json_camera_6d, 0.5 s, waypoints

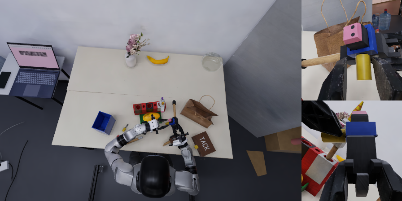R 147 149 971, -39 -92 2, 80 -35 -48, 26. L 98 132 956, 96 -20 18, 25 93 -28, 26. Camera 1124, 1 -35 -93
{"right": {"position": [0.147, 0.149, 0.971], "rotation": [-0.453, 0.173, -0.875, 0.802, -0.349, -0.484], "gripper": 0.026}, "left": {"position": [0.098, 0.132, 0.956], "rotation": [0.110, -0.310, -0.944, 0.245, 0.929, -0.277], "gripper": 0.026}}

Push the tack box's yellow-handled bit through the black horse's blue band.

{"right": {"position": [0.173, 0.168, 0.942], "rotation": [-0.531, 0.325, -0.783, 0.566, -0.551, -0.613], "gripper": 0.000}, "left": {"position": [0.071, 0.142, 0.945], "rotation": [0.185, 0.066, -0.981, 0.032, 0.997, 0.073], "gripper": 0.028}}
